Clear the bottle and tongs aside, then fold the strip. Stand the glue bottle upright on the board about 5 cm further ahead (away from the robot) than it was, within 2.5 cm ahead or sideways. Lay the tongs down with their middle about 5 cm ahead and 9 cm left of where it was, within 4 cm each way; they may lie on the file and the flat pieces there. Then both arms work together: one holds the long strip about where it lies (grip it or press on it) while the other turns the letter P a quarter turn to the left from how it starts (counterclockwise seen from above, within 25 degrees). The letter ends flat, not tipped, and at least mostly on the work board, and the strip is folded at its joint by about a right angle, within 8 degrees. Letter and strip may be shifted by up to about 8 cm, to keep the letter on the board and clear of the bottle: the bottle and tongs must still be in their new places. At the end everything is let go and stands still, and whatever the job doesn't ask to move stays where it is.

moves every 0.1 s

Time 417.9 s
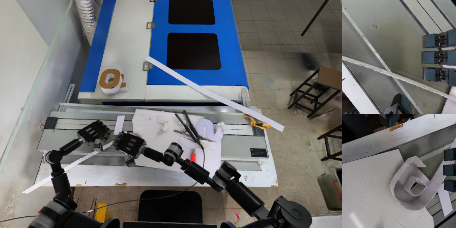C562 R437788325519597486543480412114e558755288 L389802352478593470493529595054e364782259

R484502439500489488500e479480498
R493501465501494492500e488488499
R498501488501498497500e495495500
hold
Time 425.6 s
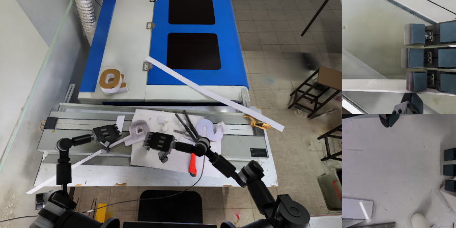C562 R484805339529595489550476417114e595768296 L397815352458586472522540589000e358776271

R501500503
R501500502
R500500502
R500500503
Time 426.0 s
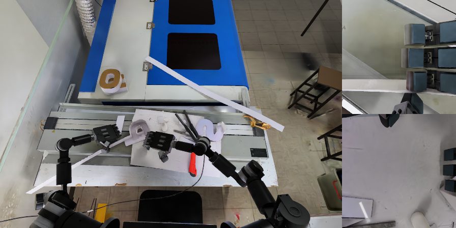C562 R484805340529595489550476417114e595768296 L397815352458586472522540589000e358776271

R500500503
R500500502
R500500502
R500500502
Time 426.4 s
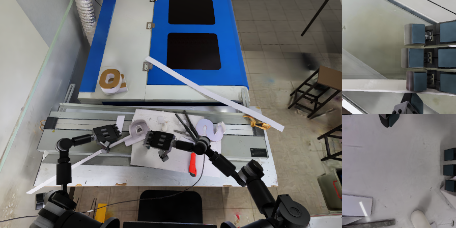C562 R484805341529595489550476417114e594767297 L397815352458586472522540589000e358776271

R500500502e495502497
R501500503e495502496
R500500502
hold
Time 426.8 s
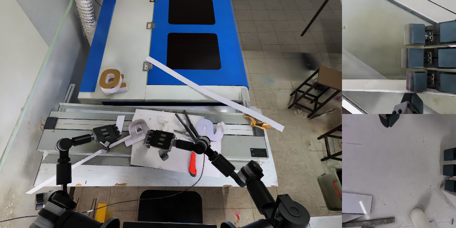C562 R484804342529595490550476417114e593768296 L397815352458586472522540589000e358776271

hold
hold
hold
L500500500500499500514
L500500500500498500514
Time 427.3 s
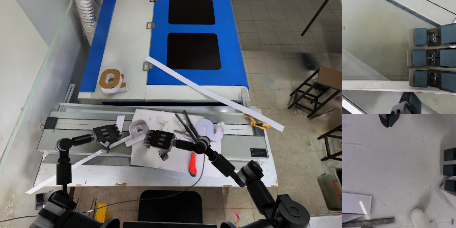C562 R484804342529595490550476417114e593768296 L397815352458586472521540589012e359776271

L500499501502492498521
L500497501503487497513
R501498499 L500495501504485495518
R502497497 L499492502506484494513
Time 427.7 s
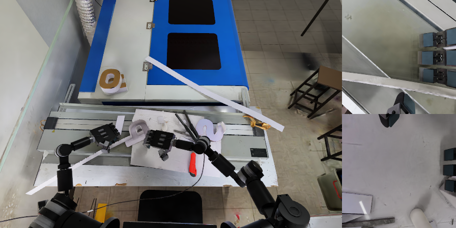C562 R484804342529595490550476417114e593768296 L398813352468590470507534594042e362780264

R502493497 L499490502505484495512
R502490497 L499488501504485497508
R502493498 L499491501503491499500
R502493499 L499492500
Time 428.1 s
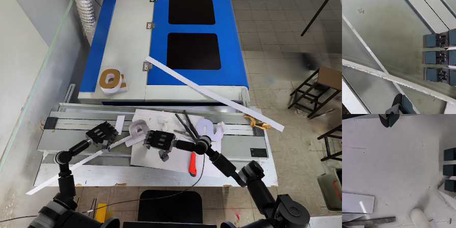C562 R485802340529595489550476417114e594768296 L398809353477593470494529595052e367783256

R501489499 L499488500
R501491499 L499490501
R501492499 L499490501
R501489500e495499499 L500488500
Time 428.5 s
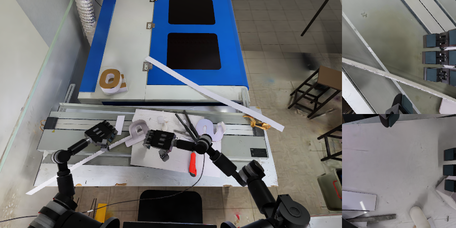C562 R485797339529595489550475417114e594767297 L398804353477593470493530595053e366782258

R500491501e495500498 L499491500
R500491500 L499490500500500500508
R500488499 L500487500500500500508
R500487499 L499486501500500500511
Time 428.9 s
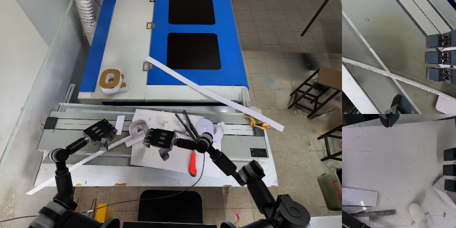C562 R486793339529595489550475417114e593766298 L397800353477592469493530595065e365782260

R500486501 L499486501500499500510
R500493501 L500492501
R500498500 L500498500
hold
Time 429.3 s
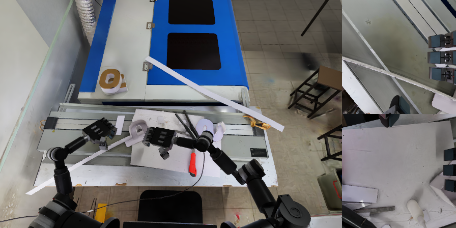C562 R485790340529595490550476417114e593765299 L398797353478593469493530595070e364781262

hold
hold
hold
hold
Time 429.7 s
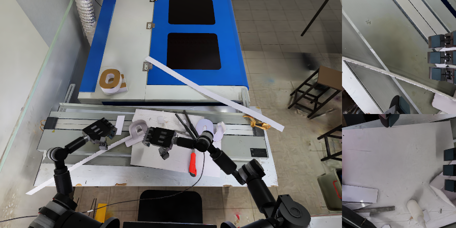C562 R485790340529595490550476417114e593765299 L398797353477593469493530595070e364781262

hold
hold
hold
hold
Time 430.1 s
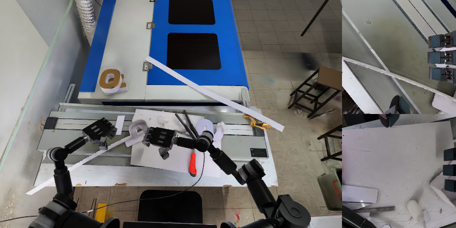C562 R485790340529595490550476417114e593765299 L398797353477593470493530595070e364781262

hold
hold
hold
hold
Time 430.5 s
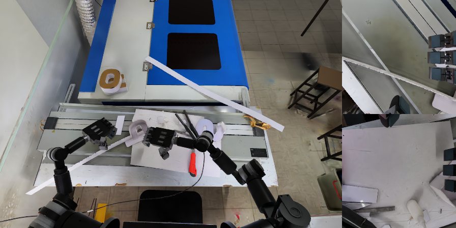C562 R485790340529595490550476417114e593765299 L398797353477593470493530595070e364781262

done
